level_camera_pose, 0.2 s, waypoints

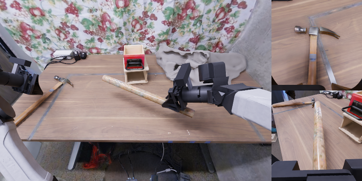R 122 407 311, -76 50 41, 47 0 88, 30. L -530 462 432, 19 78 59, 95 1 -32, 61. Camera 545, -1 73 69, 100 1 0
R530602328424550541547500588030 L368615358519578559595501468061

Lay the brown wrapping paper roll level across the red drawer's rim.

R530602328424550541547499589000 L365616356519577561595501469062
